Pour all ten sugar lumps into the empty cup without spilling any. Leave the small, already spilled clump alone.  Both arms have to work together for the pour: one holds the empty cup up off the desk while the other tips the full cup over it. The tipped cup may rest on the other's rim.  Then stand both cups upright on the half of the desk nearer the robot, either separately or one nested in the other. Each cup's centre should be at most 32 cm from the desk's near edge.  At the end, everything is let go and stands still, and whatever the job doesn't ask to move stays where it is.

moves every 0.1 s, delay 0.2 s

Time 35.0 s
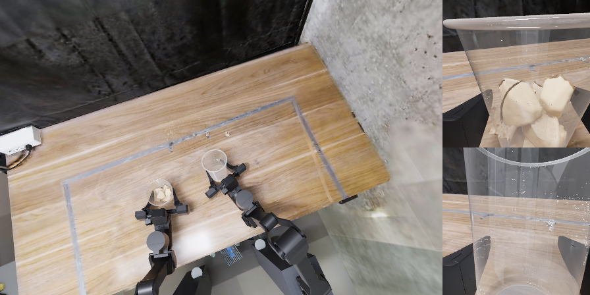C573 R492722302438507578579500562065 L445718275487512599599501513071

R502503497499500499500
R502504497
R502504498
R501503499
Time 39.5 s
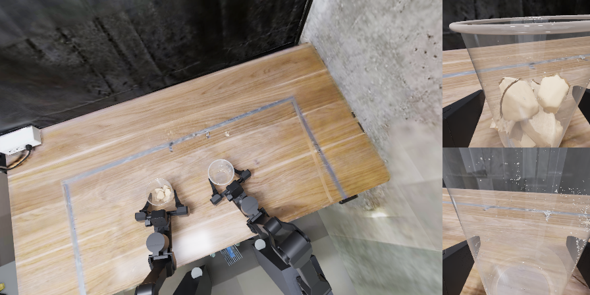C573 R497723296439511578579500562086 L446718272487514598599501513086

R507497491497499498500 L501497491497500500500
R508494490497500498500 L501495490497500499500
R509493489497500498500 L501495489496500499500
R508494489497500498500 L502495489496500500500
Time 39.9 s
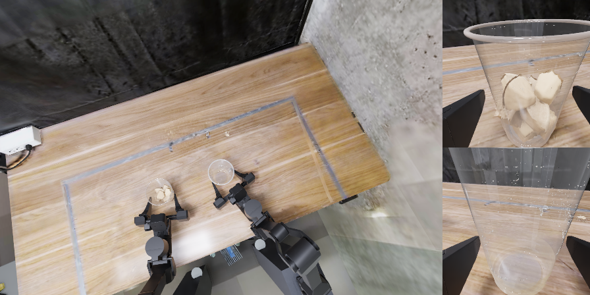C573 R501722292439517577578499562086 L446717269487518598599501513086

R508494490497500497500 L502495489496500500500
R508494490497500497500 L501495490497500500500
R508493490497500497500 L501494491497500499500
R507490491497500498500 L500493491497500499500
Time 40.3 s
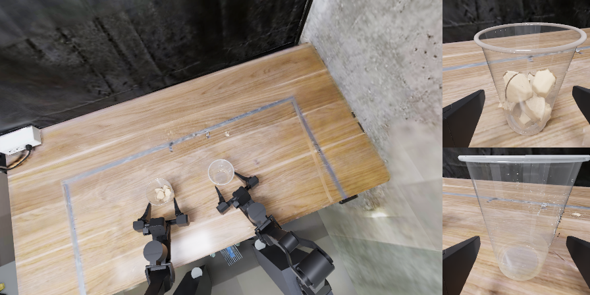C573 R504719288439522577578499562086 L447714265487523597599501513086

R507489492497500498500 L501492491497500500500
R507490492496500498500 L501492491497500500500
R507491492496500497500 L501493491496500500500
R507490492497500497500 L501493492496500499500
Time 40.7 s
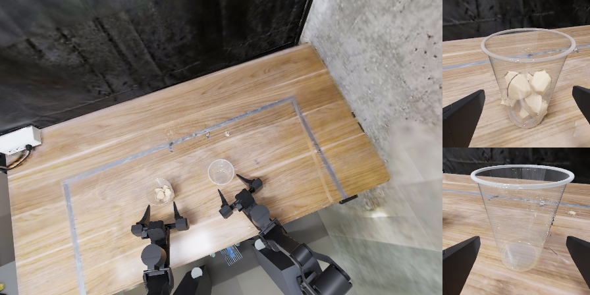C573 R506715284440527576578499562086 L447711261488527596599501513086

R506489493497500497500 L501492492497500499500
R505488494497500498500 L501491493497500500500
R504487495497500498500 L501491493497500500500
R505487494497500498500 L501491493496500500500
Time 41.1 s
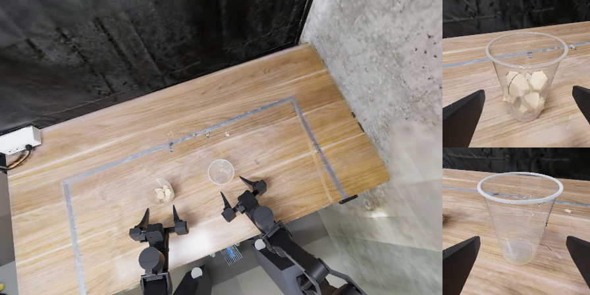C573 R509711281442533574578499562086 L448708258488531594599501513086

R504487494497500497500 L500490494497500499500
R504487494497500497500 L501489494497500499500
R502491497 L501494496
R501497499 L500498498
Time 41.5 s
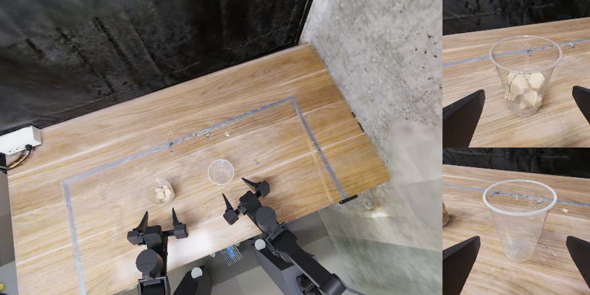C573 R511706279443538573578499562086 L448704256488536593599501513086

hold
hold
hold
hold
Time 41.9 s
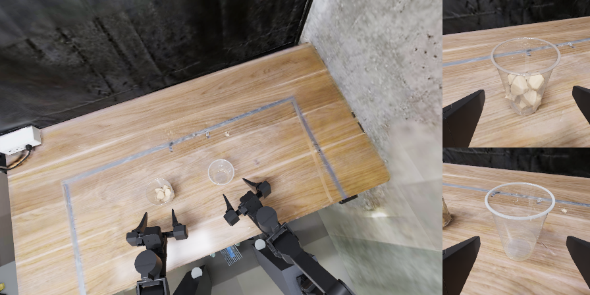C573 R511705279443539572578499562086 L448703255488537592599501513086

hold
hold
hold
hold
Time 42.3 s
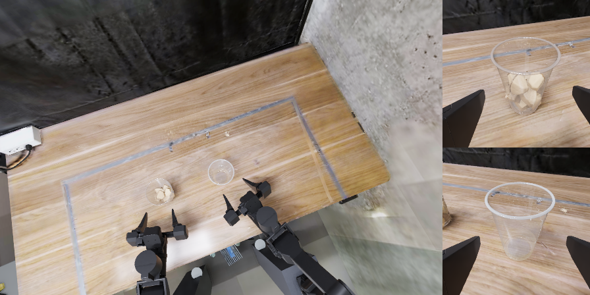C573 R511705279443539572578499562086 L448703255488537592599501513086

hold
hold
hold
hold
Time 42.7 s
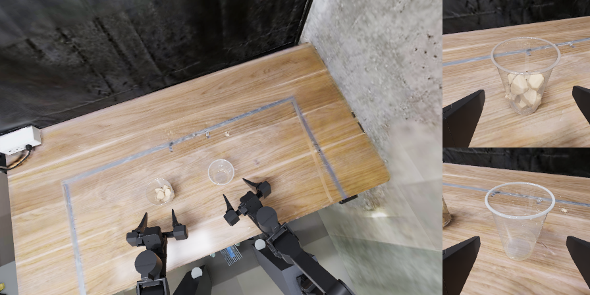C573 R511705279443539572578499562086 L448703255488537592599501513086

hold
hold
hold
hold
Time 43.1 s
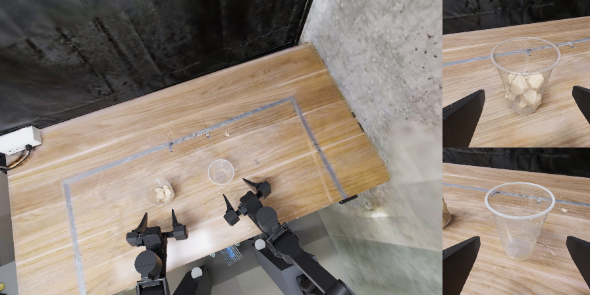C573 R511705279443539572578499562086 L448703255488537592599501513086

done
